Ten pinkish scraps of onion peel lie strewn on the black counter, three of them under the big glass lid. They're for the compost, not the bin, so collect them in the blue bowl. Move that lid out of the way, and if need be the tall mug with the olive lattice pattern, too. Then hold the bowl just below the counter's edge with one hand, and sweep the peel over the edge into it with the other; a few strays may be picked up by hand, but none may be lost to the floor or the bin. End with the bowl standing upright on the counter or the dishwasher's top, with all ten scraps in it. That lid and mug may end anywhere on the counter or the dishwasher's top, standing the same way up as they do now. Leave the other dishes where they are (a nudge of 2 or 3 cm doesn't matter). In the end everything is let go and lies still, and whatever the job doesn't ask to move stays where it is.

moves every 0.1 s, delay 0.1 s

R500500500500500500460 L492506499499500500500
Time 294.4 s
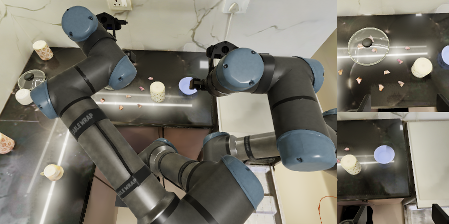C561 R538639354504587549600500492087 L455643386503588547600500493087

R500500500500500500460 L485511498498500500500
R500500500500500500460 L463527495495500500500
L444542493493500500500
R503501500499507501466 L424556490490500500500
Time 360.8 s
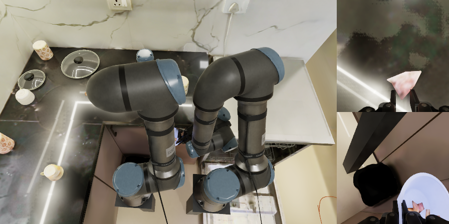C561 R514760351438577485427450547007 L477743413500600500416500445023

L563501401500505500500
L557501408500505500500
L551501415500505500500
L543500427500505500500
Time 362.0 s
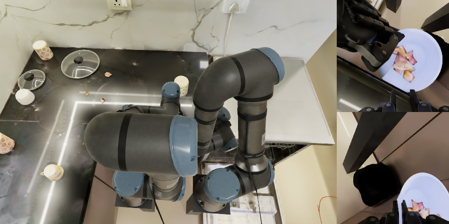C561 R514760351438577485427450547007 L504743370500600499411500454023

hold
hold
hold
hold
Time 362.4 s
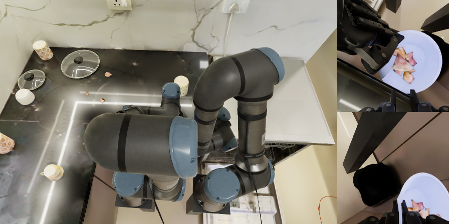C561 R514760351438577485427450547007 L504743369500600500411500454023

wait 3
L494496503500499500511
L487491506501498500511
L465485514501493500511
L446481522501489500511
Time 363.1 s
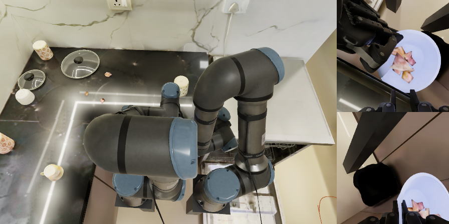C561 R514760351438577485427450547007 L504743369500600500411500454023

L423484531500483500500
L407488537500479500500
L395493541500475500500
L389496543500473500500
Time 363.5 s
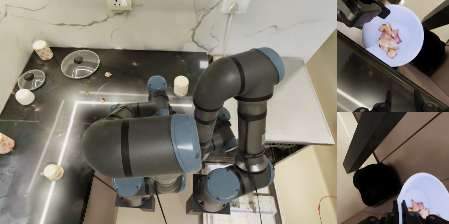C561 R514760351438577485427450547007 L487739376500600500418500443034

L385498543500472500500
L384499543500471500500
L383500543500471500500
L383500543500470500500
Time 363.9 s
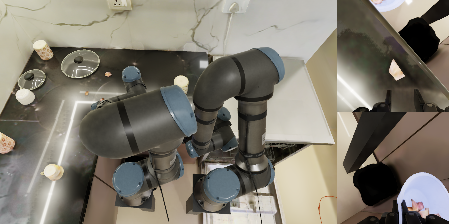C561 R514760351438577485427450547007 L464738386500600500431500428034

L382501544500470500500
L382501544500469500500
L382501544500469500500
L383501543500469500500
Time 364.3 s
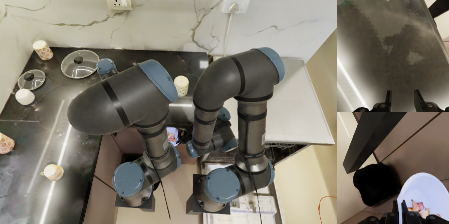C561 R514760351438577485427450547007 L433738398500600500454500411034

L395503539500473500500
L407505534500476500500
L431512525500483500500
L451517517500489499500
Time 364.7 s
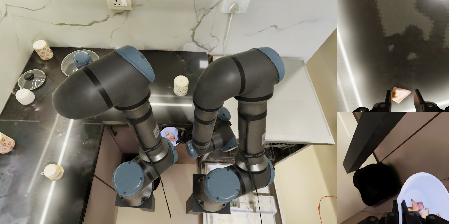C561 R514760351438577485427450547007 L407738408499600501476500403034

L470515510500493499500
L483512506500497500500
L491507503
L496504502
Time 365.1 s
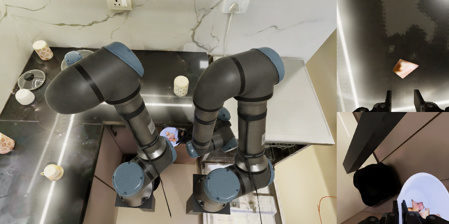C561 R514760351438577485427450547007 L399741411500600500483500402034

L498502501
L498501500
hold
hold
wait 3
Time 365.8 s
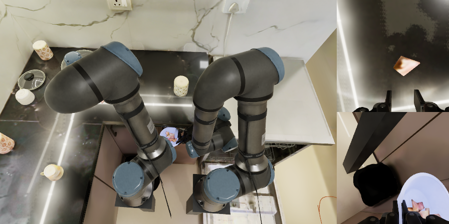C561 R514760351438577485427450547007 L397742411499600500483500401034

hold
L508501498499500499485
L516502495499500499485
L534502492499498499485
L551501489500496500490
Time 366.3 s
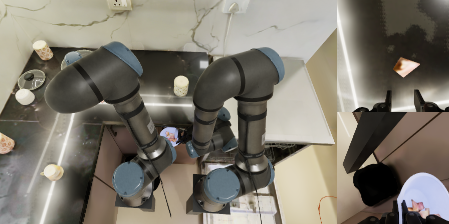C561 R514760351438577485427450547007 L399743411500600500483500401028

L573500487500492500500
L590500486500489500500
L603500486500487500500
L611500487500487500500
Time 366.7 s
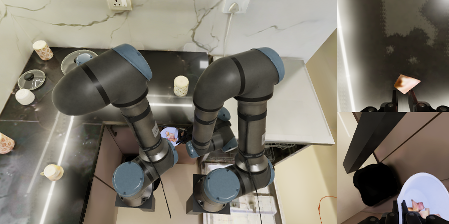C561 R514760351438577485427450547007 L411743409500600500487500401018

L615500490500491500500
L617500493500495500500
L617500495500513500500
L617500496500530500500
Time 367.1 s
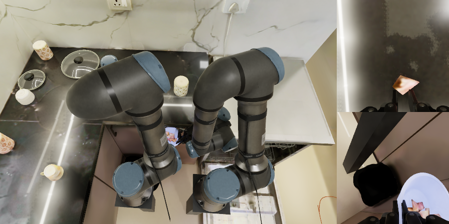C561 R514760351438577485427450547007 L441743406500600500496500400018

L611500492500551500500
L604500487500567500500
L595500475500571500500
L588500464501571500500
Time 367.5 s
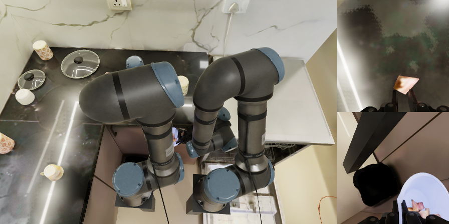C561 R514760351438577485427450547007 L465743405500600500469500405018

L581500446501559500500
L576500432500548500500
L566500426500534500500
L558500424500523500500
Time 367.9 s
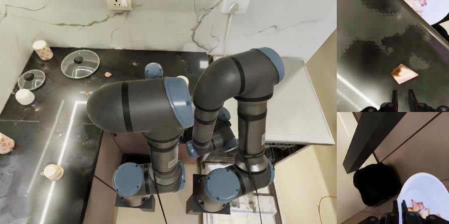C561 R514760351438577485427450547007 L486743396500600500423500436018

L546501431500515500500
L538501438500510500500
L528501451500506500500
L522501461500503500500
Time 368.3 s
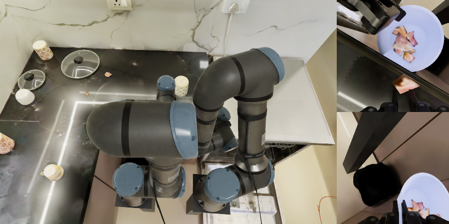C561 R514760351438577485427450547007 L500743377500600500412500452018

L514500474
L509500483
L505500490
L502500495
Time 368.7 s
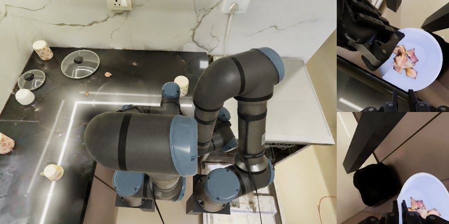C561 R514760351438577485427450547007 L504743370500600500411500454018

L501500497
L501500498
hold
hold
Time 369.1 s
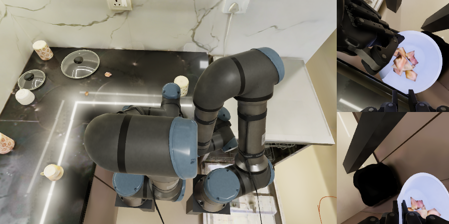C561 R514760351438577485427450547007 L505743369500600500411500454018

hold
hold
hold
L492495504500499500514
L485490507500498500514
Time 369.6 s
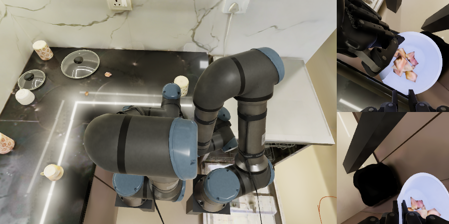C561 R514760351438577485427450547007 L505743369500600500411500454018

L460485517500494500514
L438481527500490500514
L414484537500485500500
L398488543500482500500
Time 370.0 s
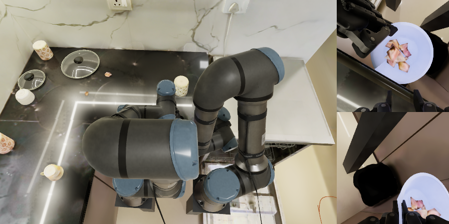C561 R514760351438577485427450547007 L497740372500600500413500450032

L387493547500480500500
L380496549500479500500
L377499549500478500500
L375500550500478500500
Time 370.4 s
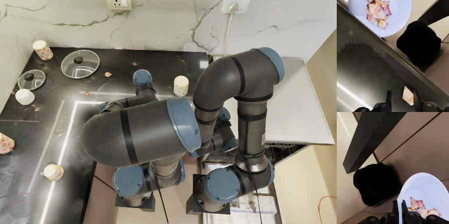C561 R514760351438577485427450547007 L475738382500600500421500438032

L375500550500477500500
L374500550500477500500
L374501550500477500500
L374501549500476500500
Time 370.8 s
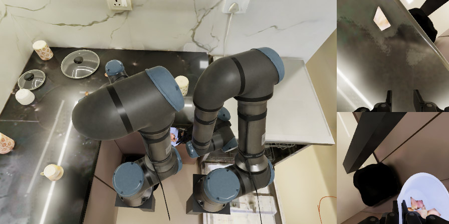C561 R514760351438577485427450547007 L442738396500600500436500423032

L374501549500476500500
L375501549500476500500
L375501550500476500500
L375501550500476500500
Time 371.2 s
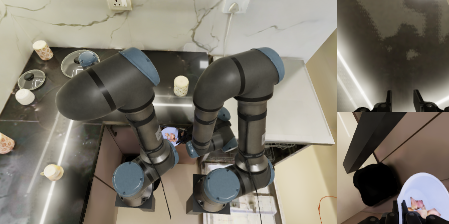C561 R514760351438577485427450547007 L412738408500600500452500412032

L385503546500477500500
L395504541500479500500
L420511531500485500500
L443517522500490500500
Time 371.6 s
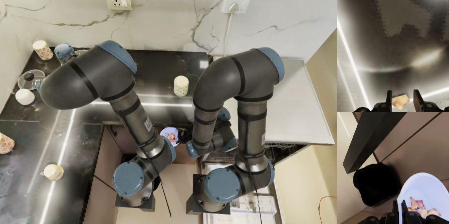C561 R514760351438577485427450547007 L385738420500600500470500405032

L465515513500494500500
L480512507500497500500
L489508503
L494504502
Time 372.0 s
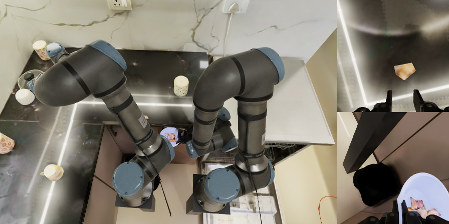C561 R514760351438577485427450547007 L375741424500600500476500403032

L497502501
L498501500
hold
hold
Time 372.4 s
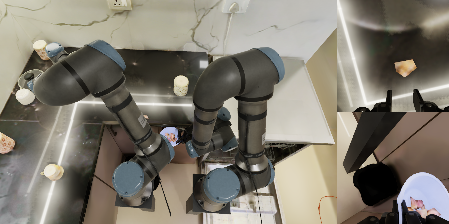C561 R514760351438577485427450547007 L373742424500600500476500403032

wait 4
L505501497500496500486
L509502493500492499486
L519502491500492499486
L527501490500494500490
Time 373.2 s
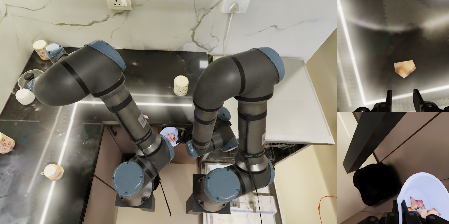C561 R514760351438577485427450547007 L373742424500600500478500402032

L548500489500496500500
L567500488
L586500485
L600499483
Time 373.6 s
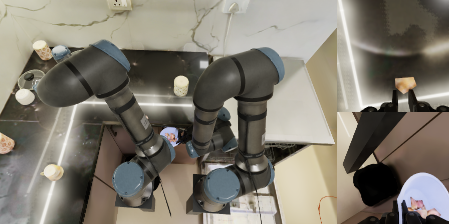C561 R514760351438577485427450547007 L384743421500600500483500401018

L608499481500501500500
L612499480500502500500
L614500479500504500500
L615500479500505500500
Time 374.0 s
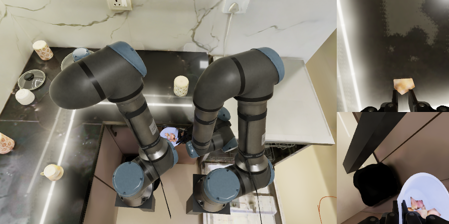C561 R514760351438577485427450547007 L408743417500600500483500402018

L615500477500508500500
L615500476500509500500
L615500474500513500500
L614500472500516500500
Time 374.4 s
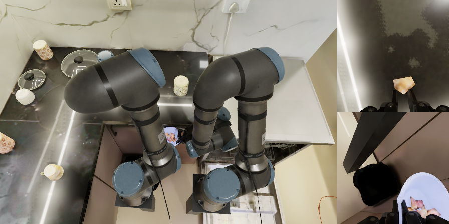C561 R514760351438577485427450547007 L436743412500600500477500403018

L613500468500522500500
L612500464500527500500
L610500458500536500500
L607500452500543500500
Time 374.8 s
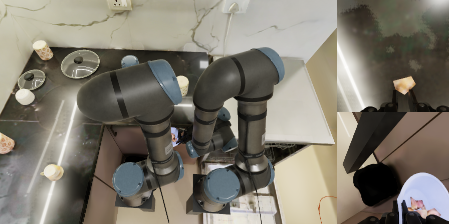C561 R514760351438577485427450547007 L460743406500600500464500407018

L601500443500552500500
L595501436500559500500
L580501432500558500500
L567501431500555500500
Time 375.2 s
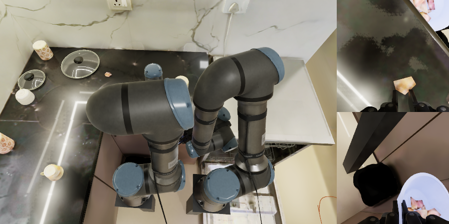C561 R514760351438577485427450547007 L488743392500600500428500431018

L551500436500547500500
L538500441500539500500
L526500452500528500500
L518500460500519500500
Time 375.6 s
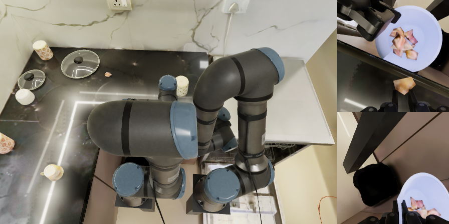C561 R514760351438577485427450547007 L502743377500600500406500466018

L511500473500511500500
L506500483500506500500
L503500490500503500500
L502500495
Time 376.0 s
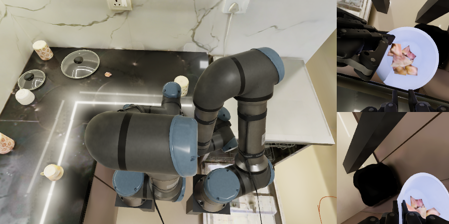C561 R514760351438577485427450547007 L505743370500600500403500477018

L501500497
hold
hold
hold
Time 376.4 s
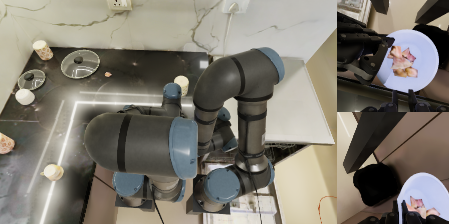C561 R514760351438577485427450547007 L505743369500600500402500478018

hold
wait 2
L494495506500499500521
L488490511500499500521
L468485529500495500521
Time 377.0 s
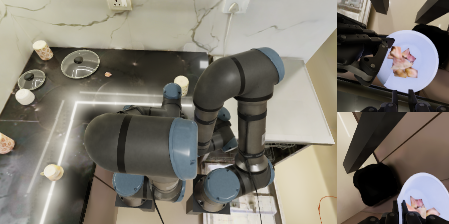C561 R514760351438577485427450547007 L505743369500600500402500478018

L450481545501493500521
L431484562501489500507
L417489573500487500500
L408494580500485500500
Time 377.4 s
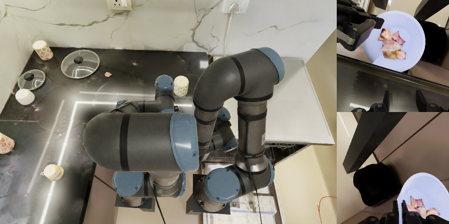C561 R514760351438577485427450547007 L495739378500600500404500473039

L403497584500484500500
L400499586500484500500
L399500587500483500500
L398501587500483500500
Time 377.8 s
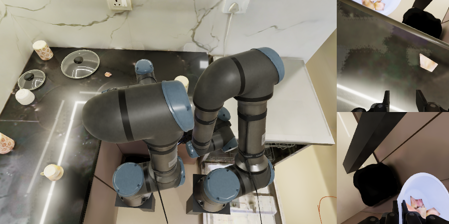C561 R514760351438577485427450547007 L473738398500600500408500461039

L398501587500483500500
L398501587500483499500
L398501587500483499500
L398501587500482499500
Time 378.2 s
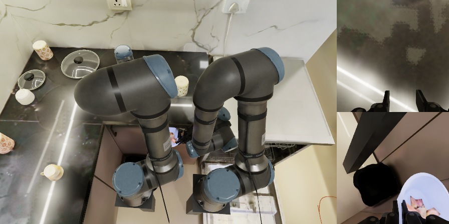C561 R514760351438577485427450547007 L452738417500600500413500450039

L398502588500482500500
L399502587500482500500
L399502587500482500500
L406503581499483500500
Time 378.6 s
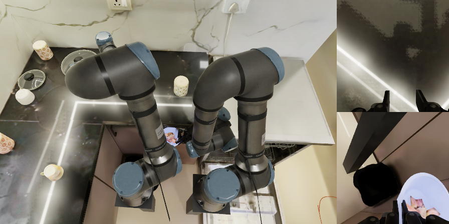C561 R514760351438577485427450547007 L428738438500600500422500438039

L413503574499485500500
L434510556499489500500
L452516540500492500500
L470515524500495500500
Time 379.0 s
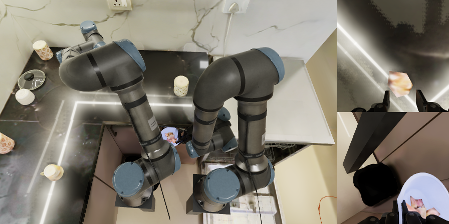C561 R514760351438577485427450547007 L405738459500600500431500427039

L483512513
L491508507
L495505503
L497503502
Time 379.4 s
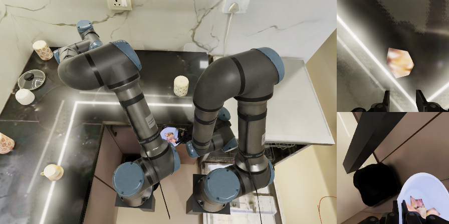C561 R514760351438577485427450547007 L399741464500600500433500425039

L498502501
hold
hold
hold
